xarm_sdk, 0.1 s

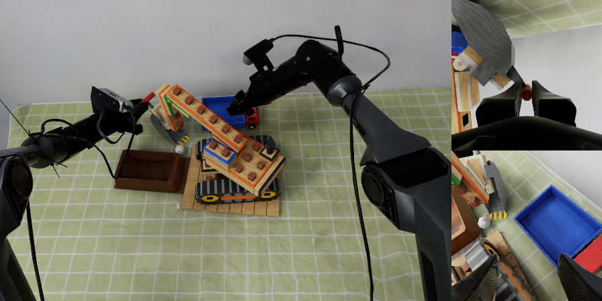R 508 2 133, 20 63 -75, 78 -56 -26, 54. L 539 243 101, 75 -57 -33, 59 80 -5, 11. Camera 13 -3 711, 54 5 -84, 1 -100 -5
right.set_servo_cartesian([508.5, 1.8, 132.6, -160.7, -37.4, 42.3])
right.set_gripper_position(462)
left.set_servo_cartesian([539.2, 243.0, 101.3, -171.6, 70.3, 151.5])
left.set_gripper_position(97)

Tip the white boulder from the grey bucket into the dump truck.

right.set_servo_cartesian([508.5, 1.8, 132.5, -160.7, -37.3, 42.4])
right.set_gripper_position(463)
left.set_servo_cartesian([536.4, 233.4, 97.9, -169.6, 69.8, 152.7])
left.set_gripper_position(56)
